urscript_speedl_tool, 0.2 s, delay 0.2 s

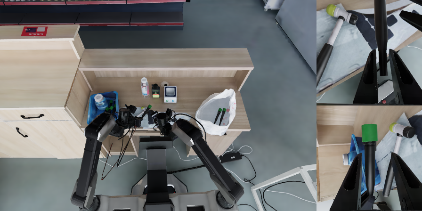R -56 1023 618, -44 34 83, 33 92 -20, 34. L -129 1027 577, 56 58 59, 82 -29 -49, 15. Camera 1153, -1 83 55, 100 2 0

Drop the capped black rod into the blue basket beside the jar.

speedl(in_tool([0.218, 0.090, -0.087, -0.59, 0.00, -0.40]), a=5) # right
rq_move(172) # right
speedl(in_tool([0.007, -0.206, -0.126, 0.30, -0.19, 0.17]), a=5) # left
rq_move(255) # left
